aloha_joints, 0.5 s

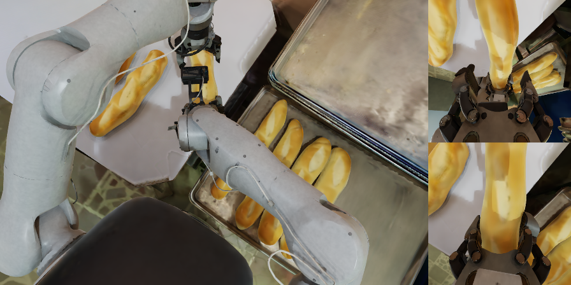R joints -152 99 154 -81 45 39 26, 442 185 113, 45 35 -82, 62 -79 0, 82. L joints 134 82 -99 -55 -95 37 -75, 521 245 192, -9 -8 -99, 62 -79 1, 89. Camera 208 -10 890, 20 13 -97, 56 -83 0
[2.337, 1.435, -1.721, -0.959, -1.650, 0.643, -1.300, 0.74, -2.646, 1.725, 2.691, -1.422, 0.782, 0.684, 0.449, 0.68]

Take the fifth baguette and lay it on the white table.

[2.386, 1.426, -1.762, -1.045, -1.710, 0.631, -1.164, 0.73, -2.647, 1.725, 2.691, -1.421, 0.782, 0.684, 0.449, 0.64]
